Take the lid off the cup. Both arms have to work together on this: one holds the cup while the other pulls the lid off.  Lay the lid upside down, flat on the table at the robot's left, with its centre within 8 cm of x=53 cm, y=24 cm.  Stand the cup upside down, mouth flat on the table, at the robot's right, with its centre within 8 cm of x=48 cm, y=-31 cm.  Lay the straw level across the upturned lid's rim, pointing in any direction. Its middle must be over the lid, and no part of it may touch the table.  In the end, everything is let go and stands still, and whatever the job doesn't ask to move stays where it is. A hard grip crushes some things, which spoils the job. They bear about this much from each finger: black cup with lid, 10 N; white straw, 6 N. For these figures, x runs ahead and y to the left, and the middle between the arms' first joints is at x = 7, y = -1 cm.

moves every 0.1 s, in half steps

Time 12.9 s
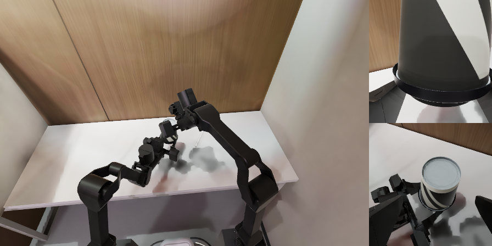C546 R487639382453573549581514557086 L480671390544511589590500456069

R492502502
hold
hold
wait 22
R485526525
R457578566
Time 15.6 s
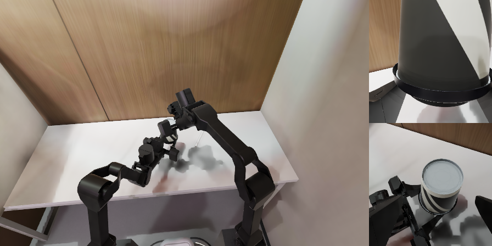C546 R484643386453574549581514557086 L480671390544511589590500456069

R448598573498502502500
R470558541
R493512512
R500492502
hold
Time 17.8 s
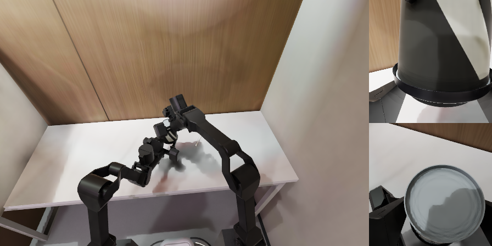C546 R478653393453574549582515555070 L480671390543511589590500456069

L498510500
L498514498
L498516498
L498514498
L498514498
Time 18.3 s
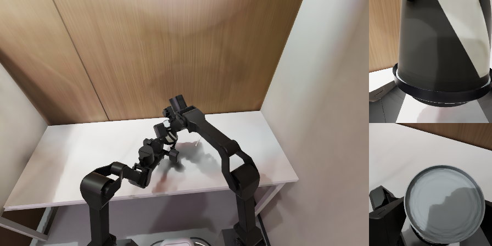C546 R478654393453574548582515555070 L480672390544510589590500456069

L498516498
L498518498
L498518498
L498520498
L498522498
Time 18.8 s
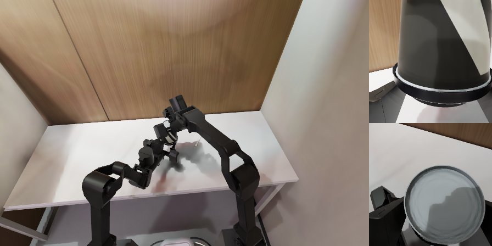C546 R478654393454575548582516555070 L480673390544508590590501456069

L498522498
L496522496
L498516498
R498508498 L500510498
R498508498 L500510498
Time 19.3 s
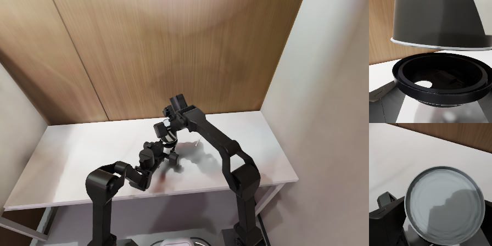C546 R478653393453573549582515556070 L479678389543511589590500456069

L500510500
L498506500
hold
hold
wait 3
L470512504496492502500
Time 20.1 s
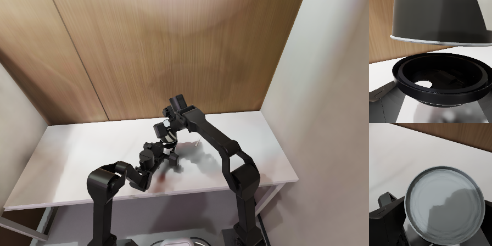C546 R478653393453574549582515556070 L478679389543512590590500457069

L387540510486472505500
L299566506474450507500
L255580481468438508500
L276574458470442504500
L350550458480460503500
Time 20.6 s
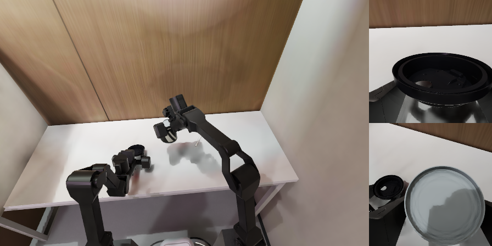C546 R478653393453574549582515556070 L431694384502533594600501497069

L439520479492482502500
L490502495
hold
hold
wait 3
L500506500
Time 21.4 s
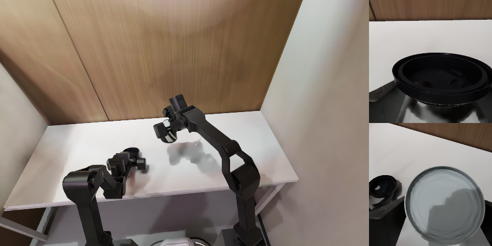C546 R478653393453574549582515556070 L427696382498535594600501501069

L500510500
L500508500
L500508500
L500508500
L500508502
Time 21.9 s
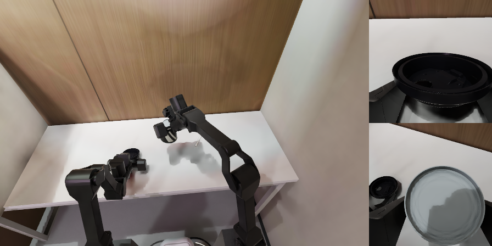C546 R478653393453574549582515556070 L427698382498535594600501501069

L500508502
L500508500
L500500500
hold
hold
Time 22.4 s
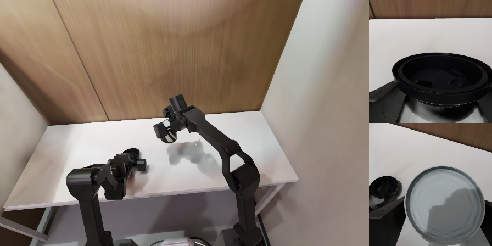C546 R478653393453574549582515556070 L427698383498535594600501501069

hold
L500502500500500500514
L500502500500500500507
hold
L500498500502500500495
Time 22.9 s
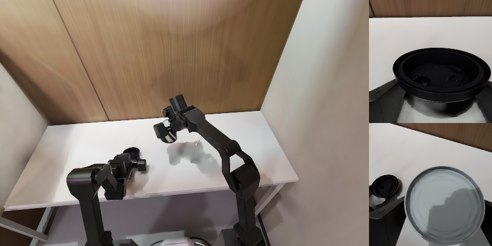C546 R478653393453574549582515556070 L427698382498535594600501501074

hold
hold
hold
hold
hold
L500500496484500499500
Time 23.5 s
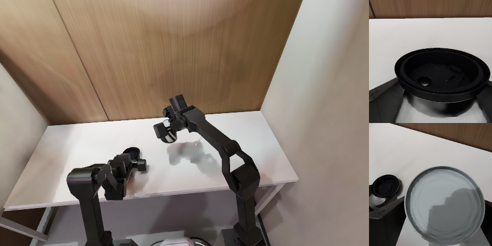C546 R478653393453574549582515556070 L427698382498535594600501501075

L500500492468500500500
L499498488460500500500
L499498484460500500500
L501498482460500500500
L499500480460500500500
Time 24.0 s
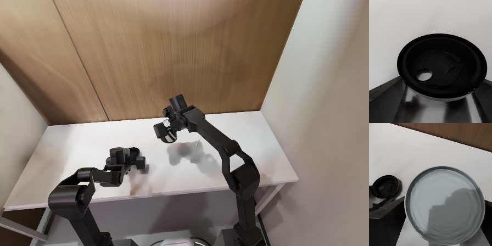C546 R478653393453574549582515556070 L427698378498565576600501501075

L499498478464500498500
L501498476466500498500
L501496476476500501500
L501496478486500501500
L499492480494500500500
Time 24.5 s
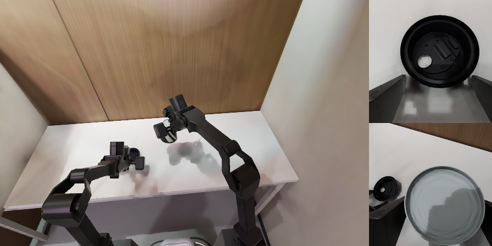C546 R478653393453574549582515556070 L427697372499580560600501501075

L499486482
L499448484
L501412488
L500430496
L500476498
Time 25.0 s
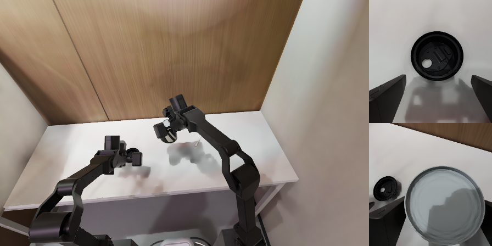C546 R478653393453574549582515556070 L427685369499580560600501501075

hold
hold
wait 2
L488492497500498500500
L457474488502492500500
L419448474504486498500
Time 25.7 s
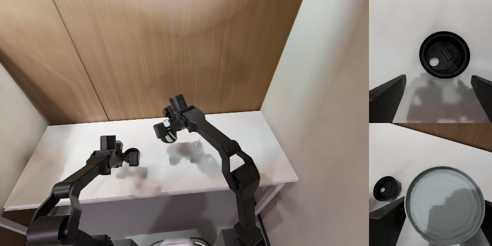C546 R478653393453574549582515556070 L421682367497580560600500505075

L392426456506482500500
L385416438508480500500
L390416424508478500500
L408426419508480500500
L436442429506484502500
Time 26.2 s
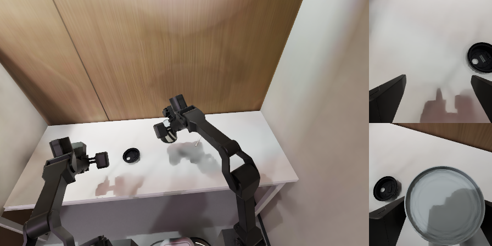C546 R478653393453574549582515556070 L396663351486576564597499522075

L462464454504490502500
L487484481
L498494498
hold
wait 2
R510502505
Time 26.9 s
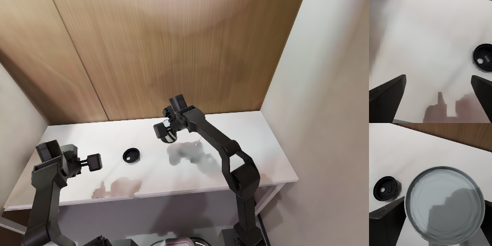C546 R478653393453574549582515556070 L393659347484575564597500525075

R531510512500506498500
R563524521502514498500
R593536527504522496500
R619546528504528496500
R637552521504530494500
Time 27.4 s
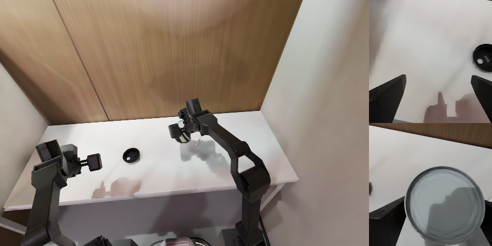C546 R499661399464574557590512542070 L393659347484575564597500525075

R652558508504534494500
R659560494506536492500
R657560480504536492500
R648560468504534492500
R634556457504532492500
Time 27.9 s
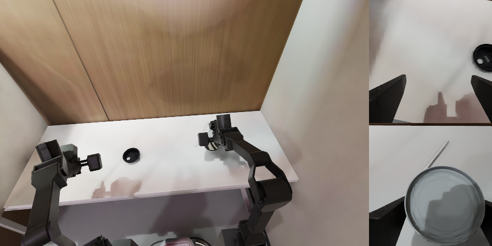C546 R538676395487573568599505513070 L393659347484575564597500525075

R617550452502528494500
R595540453502524496500
R570530460502518496500
R539518474500510496500
R516506491
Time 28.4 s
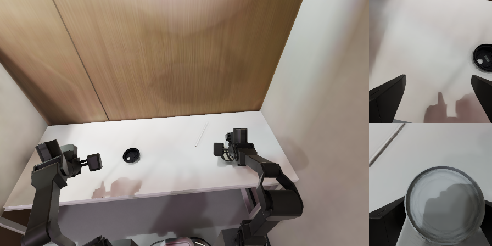C546 R556683386501572569600501498070 L393659347484575564597500525075

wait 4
R498504500
R498506500
R500508498
R500510498
R500512500
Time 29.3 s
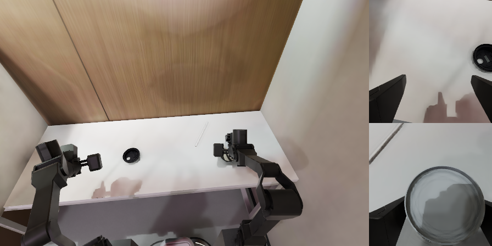C546 R556685386501572570600501498070 L393659347484575564597500525075

R500510500
R500510500
R500510500
R500510500
R500500500
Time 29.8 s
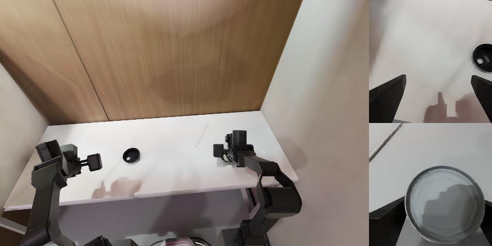C546 R556686386501571570600501498070 L393659347484575564597500525075

R500500500
hold
hold
R500502500500500500516
R500502500500500500517
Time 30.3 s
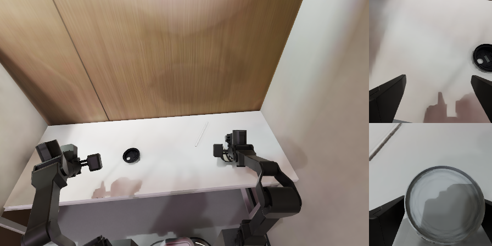C546 R556686386501572570600501498082 L393659347484575564597500525075

R500500500502500500510
hold
hold
hold
hold
R500472496
